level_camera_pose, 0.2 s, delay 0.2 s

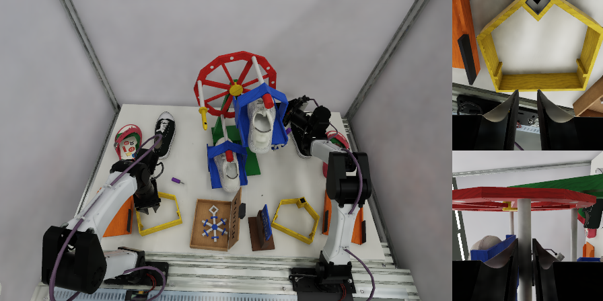R 184 679 671, -78 -12 62, -17 98 -3, 14. L -238 837 326, -7 99 12, 96 4 26, 19. Camera 931, 2 82 57, 100 -3 0
R546670418422488562483598497014 L441709331493599512596504526019

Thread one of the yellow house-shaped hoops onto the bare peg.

R546670418422488562483598497000 L431711334499600504596500529018
